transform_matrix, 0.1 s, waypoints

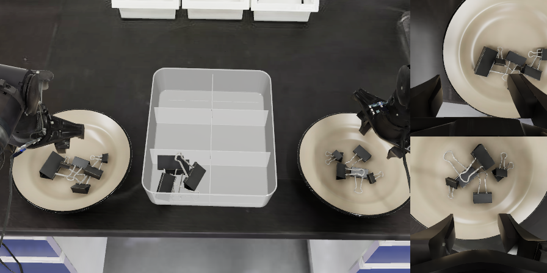R 481 -299 98, 21 -6 -98, 75 65 12, 50. L 431 315 131, 18 13 -97, 8 -99 -12, 68. Camera 3 18 853, 53 1 -84, 2 -100 1
right matrix: -0.625 0.752 0.208 0.481 0.760 0.647 -0.056 -0.299 -0.176 0.123 -0.977 0.098; gripper: 0.050
left matrix: 0.980 0.082 0.181 0.431 0.058 -0.989 0.134 0.315 0.190 -0.121 -0.974 0.131; gripper: 0.068

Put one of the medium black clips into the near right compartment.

right matrix: -0.640 0.752 0.160 0.488 0.753 0.655 -0.065 -0.285 -0.154 0.079 -0.985 0.067; gripper: 0.051
left matrix: 0.878 -0.454 0.153 0.435 -0.477 -0.857 0.193 0.309 0.044 -0.242 -0.969 0.120; gripper: 0.069
